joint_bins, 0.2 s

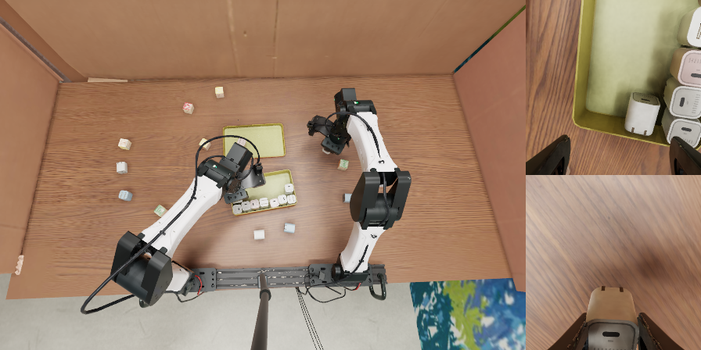R joints 0 123 103 -71 -4 -57, 420 -244 88, 5 7 -100, 84 -54 0, 30. L joints -32 94 69 -55 -1 41, 281 75 105, 15 -9 -99, -95 -28 -12, 58. Camera 65 1 932, 29 -1 -96, -4 -100 0

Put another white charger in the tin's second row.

136 121 118 129 128 127 51 131 137 138 128 129 115 155
